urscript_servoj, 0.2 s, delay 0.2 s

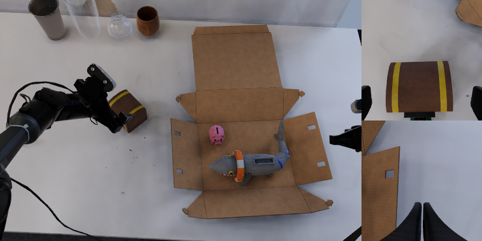R joints -37 89 -53 30 37 -58, 345 -411 125, 51 4 -86, 11 -99 2, 1. L joints -7 97 -56 -61 31 90, 398 178 117, 49 -44 -75, -71 -70 -5, 99. Camera -3 3 857, 44 1 -90, 5 -100 2
servoj([-0.6379, 1.5555, -0.9262, 0.5322, 0.6530, -1.0065]) # right
rq_move(252) # right
servoj([-0.1181, 1.6936, -0.9724, -1.0660, 0.5475, 1.5703]) # left
rq_move(2) # left

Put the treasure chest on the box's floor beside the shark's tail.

servoj([-0.6438, 1.5516, -0.9164, 0.5369, 0.6763, -1.0053]) # right
servoj([-0.0709, 1.7375, -0.9429, -1.1254, 0.5740, 1.6523]) # left
rq_move(0) # left
